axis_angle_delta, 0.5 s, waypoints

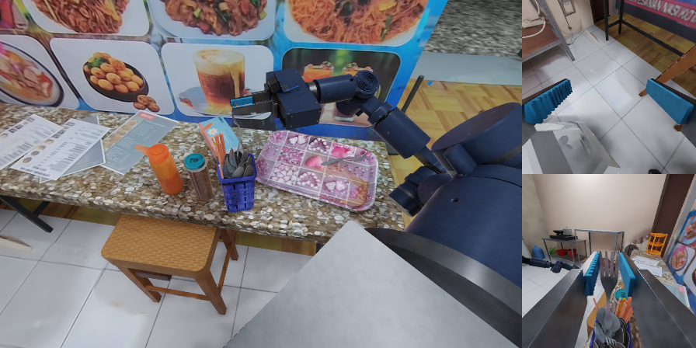R 508 -325 365, 47 88 -2, 88 -47 3, 23. L 579 421 -158, 75 1 -66, -1 -100 -3, 91. Base. Head -42 50. Camera 133 -55 682, 48 -43 -76, -67 -74 -1

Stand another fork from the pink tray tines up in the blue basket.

right position: 0.0 0.1 -1.8; rotation: 0.61 0.40 0.68 0.1; gripper: 0.0
left position: 0.0 0.0 0.0
base: 0.0 0.0 0.0
